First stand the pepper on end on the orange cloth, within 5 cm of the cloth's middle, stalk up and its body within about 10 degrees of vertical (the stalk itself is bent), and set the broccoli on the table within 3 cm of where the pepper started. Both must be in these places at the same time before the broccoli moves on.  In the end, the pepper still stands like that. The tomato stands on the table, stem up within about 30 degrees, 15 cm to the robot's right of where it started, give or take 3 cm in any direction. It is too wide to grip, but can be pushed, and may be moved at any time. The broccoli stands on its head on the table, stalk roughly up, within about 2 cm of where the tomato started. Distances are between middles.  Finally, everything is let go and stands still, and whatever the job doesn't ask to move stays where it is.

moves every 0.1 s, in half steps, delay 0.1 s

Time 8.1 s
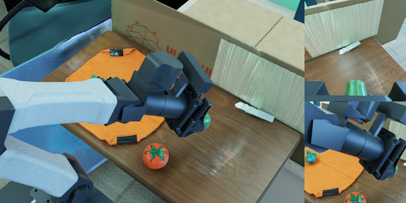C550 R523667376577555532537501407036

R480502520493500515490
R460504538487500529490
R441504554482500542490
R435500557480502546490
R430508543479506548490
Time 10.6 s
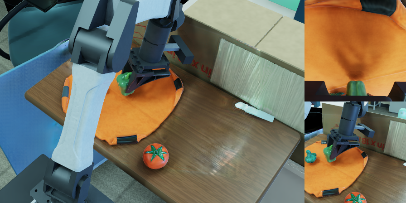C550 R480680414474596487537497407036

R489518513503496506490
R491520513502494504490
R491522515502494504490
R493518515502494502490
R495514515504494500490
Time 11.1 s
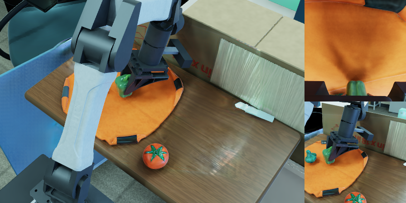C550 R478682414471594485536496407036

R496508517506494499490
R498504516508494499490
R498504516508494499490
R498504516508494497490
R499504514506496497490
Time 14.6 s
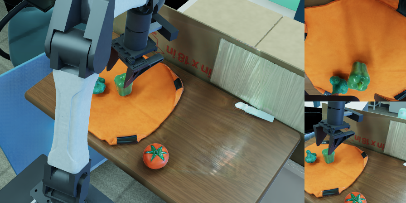C550 R475671415487599499565508424069

R483460514542462474500
R481464514542462474500
R481468514542464476500
R481472516542464476500
R480472518544464476500
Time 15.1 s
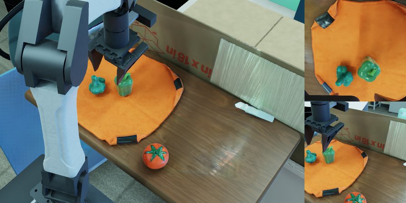C550 R468668413497599517582512445069

R478474518544464476500
R478474520544464476500
R478474522544464476500
R488474523534476481500
R492474523532478483500
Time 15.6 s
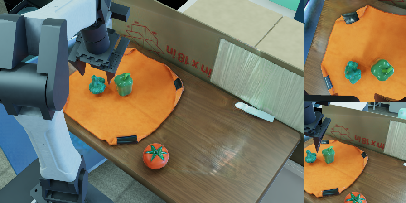C550 R461668411502594535594510468069

R492476523533480485500
R489478515531480485500
R489476513525484490500
R494478519527484489500
R496484518527482487500
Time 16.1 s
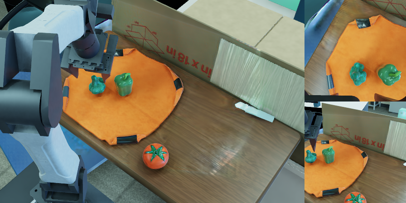C550 R459668412503589546598506482069

R493490513529480487500
R493484515525482490500
R498478518523488492500
R502472522520494494500
R502474518516498496500
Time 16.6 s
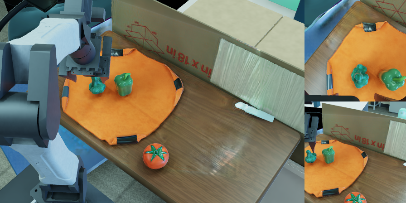C550 R457670412503584553600501492069

R501476512512500499500
R501476510510500499500
R499480508510500499500
R499488506506500499500
R498494504
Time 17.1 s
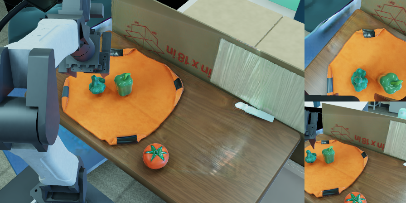C550 R457667413504581558600501493069

hold
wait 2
R503520510498508500482
R506536518498516500482
R506548522498520502493
R505544514496518502508
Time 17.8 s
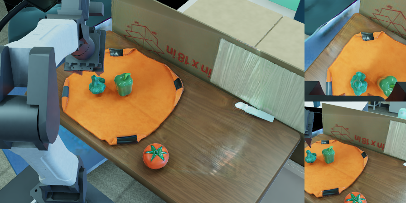C550 R458669415506580559600500490048

R505536514498518502500
R504528518500516502500
R504528518500514502500
R503532512498514502500
R503530508498512502500
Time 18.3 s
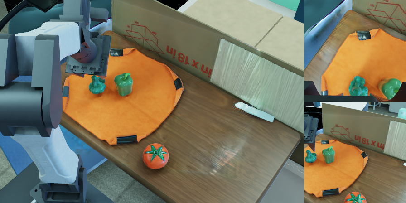C550 R459674418511581558598500482051

R503530506498512502500
R503528508496512502500
R503528506496512502500
R500522504496508502500
R500514502498506502500
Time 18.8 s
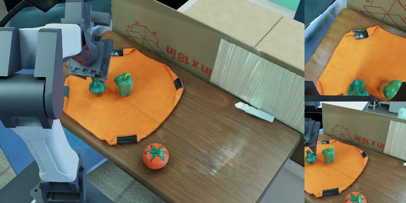C550 R459677419514581557597500477051

R500510502
R498512500
R498512498
R498512498
R500512498
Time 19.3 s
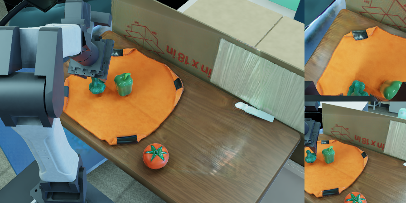C550 R459678420514581557597500475051

R500508498
R500506498
hold
hold
hold
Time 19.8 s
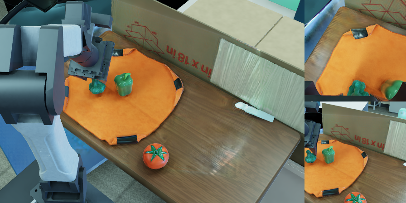C550 R459679420514582556597501474051

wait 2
R500500500500500500460
R500500500500500500460
R500500500500500500463
R500500498500500500480
R500500498500500500481
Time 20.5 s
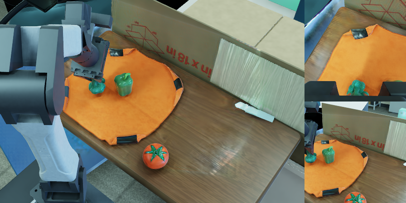C550 R459679420515581556597501474021

R500500498500500500481
R503456494
R507410491500504500490
R524372480500506500490
R540344476504508500490
R537386472502506500490
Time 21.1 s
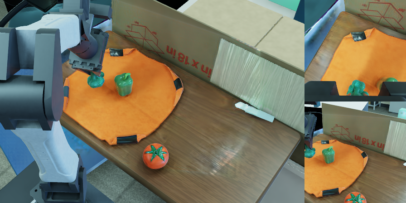C550 R460669420515581556596501473020

R523444468
R503492468488498501490
R497504474488496501490
R498498484494496501490
R499494490
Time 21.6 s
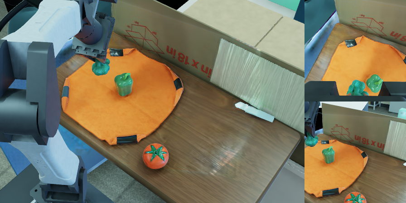C550 R464659417518581556595500469020

R499492494
R502490498
R502488502
R503488506
R503486506
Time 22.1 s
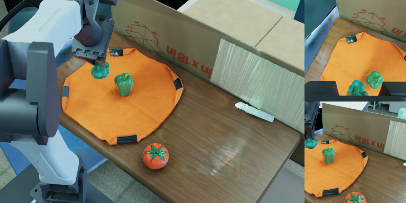C550 R464659415517583554596500471020

R503488506
R503490506
R500494504
hold
hold
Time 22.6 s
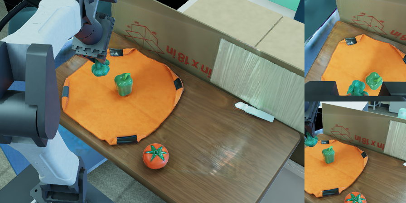C550 R464658416517581555596500471020

hold
R525506486500510500490
R549510469500518500490
R570514453500526500490
R554522455498520500490
R550528455496520500490
